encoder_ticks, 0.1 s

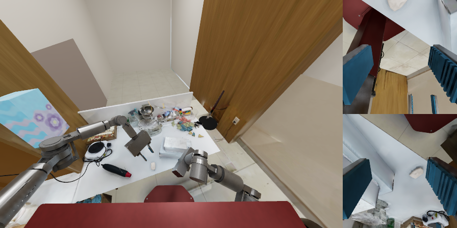R joints 122 -100 27 94 21 -99 18, 269 -51 197, 18 24 -95, -80 59 -1, 56. L joints 19 74 5 -51 66 -72 98, 332 142 194, -29 -41 -87, 82 -58 0, 57. Torso joints 329. Base. Camera 59 -2 854, 72 -2 -70, -1 -100 1
3442,910,2357,3120,2287,920,2247,56,2261,2895,2109,1471,2803,1226,3167,57,329,0,0,2048

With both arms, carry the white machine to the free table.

3442,910,2357,3120,2287,920,2247,55,2261,2895,2109,1471,2803,1226,3167,56,329,10,1,2037
